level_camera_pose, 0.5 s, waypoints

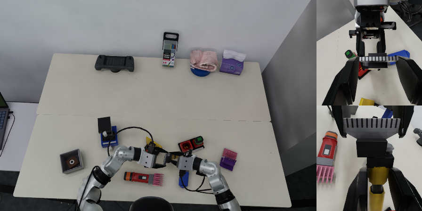R 66 958 275, -86 36 35, 20 -40 89, 22. L 36 916 253, 92 38 -5, -21 40 -89, 45. Camera 1099, 1 88 47, 100 -1 0
R516739319414536535520460589022 L509729313592538495479540411045

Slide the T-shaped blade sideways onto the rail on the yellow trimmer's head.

R516740318414537535519460590000 L509728315592538497480540411000
